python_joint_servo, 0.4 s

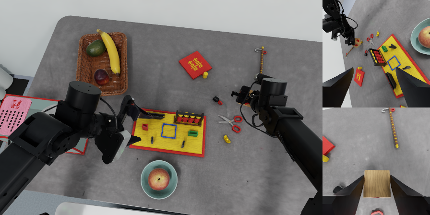R joints 4 112 75 -10 6 15, 513 -286 83, 66 -5 -75, -19 -98 -10, 45. L joints -23 80 72 -42 37 100, 297 70 241, 23 -75 -62, -61 39 -69, 73. Camera 144 5 765, 38 4 -92, 11 -99 0
right.servo_j([0.071, 1.956, 1.312, -0.178, 0.097, 0.258])
right.gripper.move(0.045)
left.servo_j([-0.398, 1.400, 1.254, -0.729, 0.648, 1.737])
left.gripper.move(0.073)

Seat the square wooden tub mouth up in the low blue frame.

right.servo_j([0.164, 1.863, 1.203, -0.023, 0.026, 0.595])
right.gripper.move(0.034)
left.servo_j([-0.412, 1.421, 1.264, -0.718, 0.674, 1.777])
left.gripper.move(0.074)
